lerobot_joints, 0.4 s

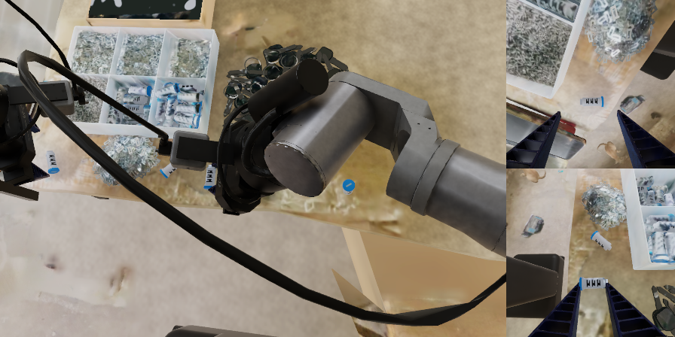R joints -58 -60 66 -111 -90 48 -127, 303 -30 28, -6 64 -77, 100 3 -5, 35. L joints -56 68 -52 -113 77 90 97, 317 241 46, -5 0 -100, -90 -42 4, 77. Camera 173 -202 715, 21 16 -97, 11 -98 -14
{"right_j1.pos": -57.6, "right_j2.pos": -59.7, "right_j3.pos": 65.5, "right_j4.pos": -111.2, "right_j5.pos": -90.1, "right_j6.pos": 48.1, "right_j7.pos": -126.7, "right_grip.pos": 34, "left_j1.pos": -55.6, "left_j2.pos": 67.7, "left_j3.pos": -52.1, "left_j4.pos": -113.2, "left_j5.pos": 77.2, "left_j6.pos": 89.6, "left_j7.pos": 97.1, "left_grip.pos": 74}

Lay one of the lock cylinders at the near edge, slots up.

{"right_j1.pos": -56.5, "right_j2.pos": -59.1, "right_j3.pos": 66.1, "right_j4.pos": -110.1, "right_j5.pos": -89.5, "right_j6.pos": 47.2, "right_j7.pos": -128.0, "right_grip.pos": 25, "left_j1.pos": -56.8, "left_j2.pos": 63.4, "left_j3.pos": -56.0, "left_j4.pos": -110.8, "left_j5.pos": 73.9, "left_j6.pos": 92.5, "left_j7.pos": 95.4, "left_grip.pos": 48}
